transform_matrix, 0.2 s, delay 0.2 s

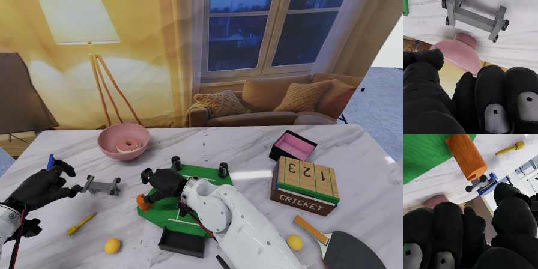R 450 162 107, -20 76 -62, -97 -25 0, 42, tips -63 -105 192, -52 -158 205, -50 -116 104, -25 -109 113, -14 -106 107. L 448 367 161, 54 -56 -62, 77 63 10, 36, tips -25 114 210, -11 150 211, -23 116 122, -2 110 119, 11 106 111. Camera 164 -9 619, 72 1 -69, 0 -100 -2
right matrix: 0.156 -0.968 -0.196 0.450 -0.598 -0.250 0.762 0.162 -0.786 -0.001 -0.618 0.107; gripper: 0.042; thumb: -0.063 -0.105 0.192; index: -0.052 -0.158 0.205; middle: -0.050 -0.116 0.104; ring: -0.025 -0.109 0.113; little: -0.014 -0.106 0.107
left matrix: -0.339 0.771 0.539 0.448 0.533 0.630 -0.565 0.367 -0.775 0.096 -0.625 0.161; gripper: 0.036; thumb: -0.025 0.114 0.210; index: -0.011 0.150 0.211; middle: -0.023 0.116 0.122; ring: -0.002 0.110 0.119; little: 0.011 0.106 0.111

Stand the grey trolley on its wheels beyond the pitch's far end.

right matrix: 0.151 -0.969 -0.195 0.451 -0.600 -0.247 0.761 0.162 -0.786 0.002 -0.618 0.106; gripper: 0.046; thumb: -0.062 -0.105 0.192
left matrix: -0.365 0.574 0.733 0.444 0.356 0.814 -0.460 0.380 -0.860 0.093 -0.501 0.129; gripper: 0.035
